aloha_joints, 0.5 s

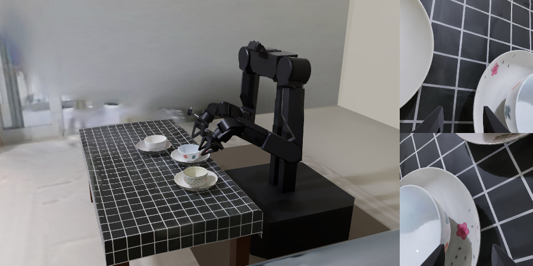R joints 1 8 29 -119 -22 -56 57, 365 -119 99, 68 16 -71, -30 -83 -47, 35. L joints 7 -14 -25 114 31 42 -63, 411 124 111, 63 -29 -72, 8 -90 43, 30. Camera 996 1682 808, -33 -88 -34, -94 35 0
[0.126, -0.250, -0.443, 1.996, 0.543, 0.741, -1.094, 0.30, 0.013, 0.140, 0.502, -2.080, -0.388, -0.976, 0.989, 0.35]

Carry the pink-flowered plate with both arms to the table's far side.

[0.086, -0.204, -0.479, 1.997, 0.543, 0.737, -1.057, 0.31, 0.013, 0.140, 0.502, -2.080, -0.388, -0.976, 0.988, 0.35]
